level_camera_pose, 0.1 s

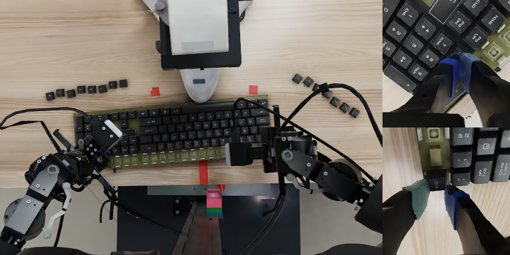R 133 808 13, -1 100 6, -7 -6 100, 15. L -218 814 4, 19 96 20, 70 2 -71, 0. Camera 853, -4 100 7, 100 4 0
R533702253499600506493494600015 L446703251519596520570502429000

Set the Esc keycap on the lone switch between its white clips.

R533702253500600504492496600011 L445704250519596520570501429000
